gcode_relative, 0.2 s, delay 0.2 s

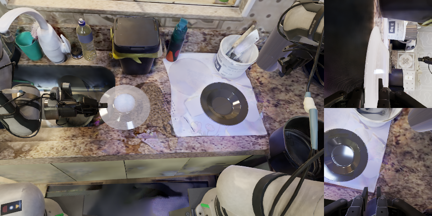R 412 -533 285, 2 -10 -99, 24 -96 10, 19. L 427 126 8, 11 -99 -13, 1 -13 99, 22. Camera -16 0 844, 46 -13 -88, -7 -99 11

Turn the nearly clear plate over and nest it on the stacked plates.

T1 G91 G1 X0.0 Y0.0 Z0.0 A0.0 B0.0 C0.0 S18.7
T2 G91 G1 X0.6 Y-5.6 Z42.0 A4.4 B0.6 C0.0 S0.0
